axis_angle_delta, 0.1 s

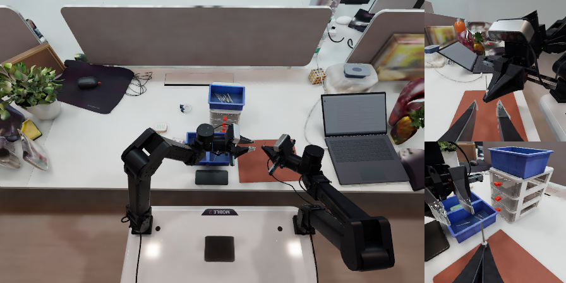R 263 -162 142, 61 75 -26, 77 -64 -1, 2. L 261 -105 168, 1 -100 -3, -100 -1 3, 21. Camera -155 44 937, 49 0 -87, 0 -100 0

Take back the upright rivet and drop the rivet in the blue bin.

right position: 2.0 1.1 2.5; rotation: -0.65 0.54 -0.54 5.2; gripper: 0.0
left position: -0.1 6.5 0.2; rotation: -0.50 -0.84 -0.20 1.0; gripper: 2.2
